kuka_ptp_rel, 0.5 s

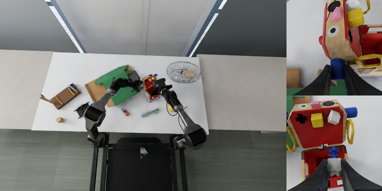R joints 27 89 -64 -1 32 2, 379 -123 197, 58 24 -78, 41 -91 3, 17. L joints -25 111 -81 -52 35 70, 428 14 161, 37 -62 -69, -86 -50 -1, 20. Camera 0 0 1108, 32 -2 -95, 3 -100 3

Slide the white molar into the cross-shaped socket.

R: PTP_REL {A1 3.49, A2 6.42, A3 -11.78, A4 2.23, A5 7.74, A6 -0.89}
R: GRIP(3.1)
L: GRIP(0.0)
